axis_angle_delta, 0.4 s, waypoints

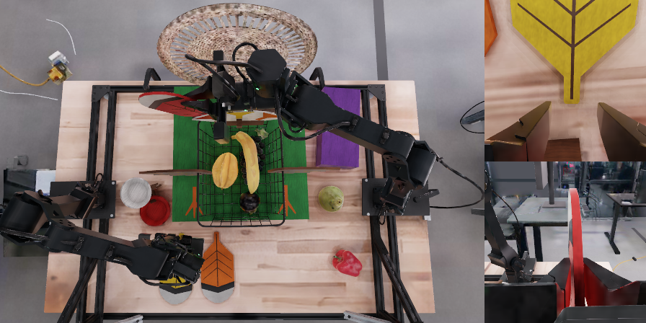R 200 107 367, -1 98 -18, 100 1 2, 6. L -128 189 58, 0 0 -100, 9 100 0, 32. Camera -2 -3 920, 13 -1 -99, 0 -100 1

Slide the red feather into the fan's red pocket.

right position: 0.0 -0.5 -0.7; rotation: 0.21 -0.49 0.84 0.3; gripper: 0.0
left position: 0.0 0.0 0.0; gripper: 3.2
